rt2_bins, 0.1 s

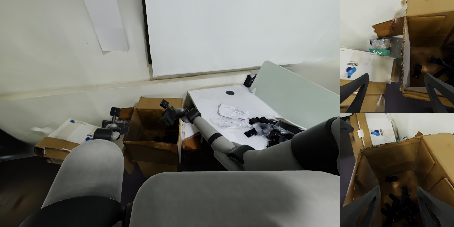R 587 129 136, 27 78 -56, 94 -34 -1, 64. L 519 379 149, 75 12 -65, 0 -98 -19, 89. Base. Camera 60 65 702, 71 1 -71, 0 -100 -2

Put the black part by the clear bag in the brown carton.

0 128 129 128 128 128 128 71 128 128 128 128 128 128 2 128 128 128
